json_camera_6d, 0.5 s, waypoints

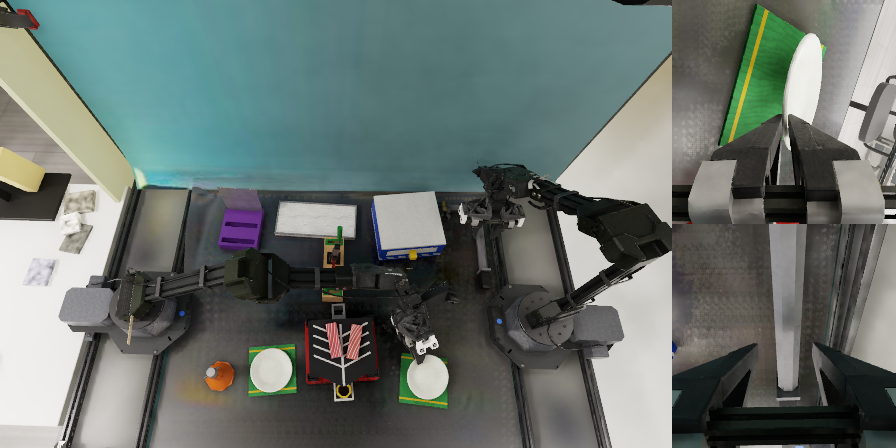R 393 27 1082, -1 65 76, 100 5 -3, 39. L 194 309 946, 29 92 27, 25 20 -95, 2. Camera 1034, 1 -44 -90
{"right": {"position": [0.393, 0.027, 1.082], "rotation": [0.059, -0.760, 0.647, 0.998, 0.055, -0.027], "gripper": 0.039}, "left": {"position": [0.194, 0.309, 0.946], "rotation": [0.924, -0.340, 0.173, 0.251, 0.199, -0.947], "gripper": 0.002}}

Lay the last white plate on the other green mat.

{"right": {"position": [0.393, 0.026, 1.082], "rotation": [0.059, -0.760, 0.647, 0.998, 0.054, -0.027], "gripper": 0.040}, "left": {"position": [0.194, 0.322, 0.953], "rotation": [0.925, -0.335, 0.178, 0.250, 0.187, -0.950], "gripper": 0.000}}
